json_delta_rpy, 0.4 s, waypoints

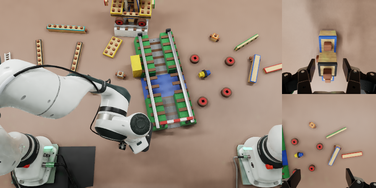R 548 -526 456, -3 0 -100, 13 -99 0, 88. L 68 115 53, 6 25 -97, -98 22 0, 55. Camera -93 19 1035, 35 1 -94, 0 -100 -1

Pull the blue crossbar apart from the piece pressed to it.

{"left": {"position": {"x": 1.0, "y": -0.1, "z": 1.9}, "rotation": {"roll": 0.3, "pitch": -0.2, "yaw": -0.5}, "grip": 0.01}}
